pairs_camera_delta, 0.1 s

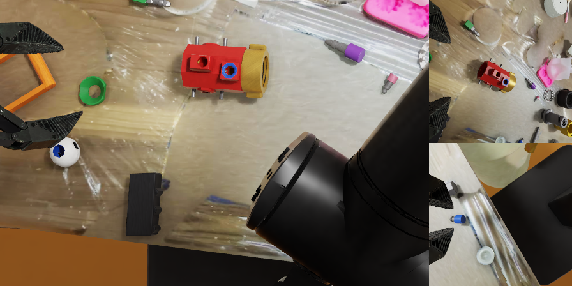R 172 85 818, 26 10 96, -79 -55 27, 29. L -159 -70 824, 73 -13 67, 31 93 -17, 77. Camera 901, -25 -8 -96

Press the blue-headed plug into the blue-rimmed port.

R: position x=-1 y=+1 z=+2 rotation rx=+0.0 ry=-0.2 rz=-0.4 grip=+1 | L: position x=+0 y=+0 z=+0 grip=+1
